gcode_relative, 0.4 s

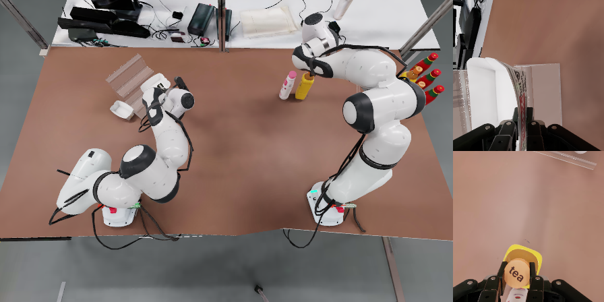R 618 -463 217, 5 -34 -94, -99 -17 1, 30. L 543 347 128, 55 54 -64, -46 -44 -77, 7. Camera -205 0 1213, 35 -1 -94, 0 -100 1

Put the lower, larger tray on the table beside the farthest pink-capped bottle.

T1 G91 G1 X0.0 Y0.0 Z0.0 A0.0 B0.0 C0.0 S0.0
T2 G91 G1 X0.5 Y0.7 Z0.2 A0.1 B0.0 C0.1 S7.0
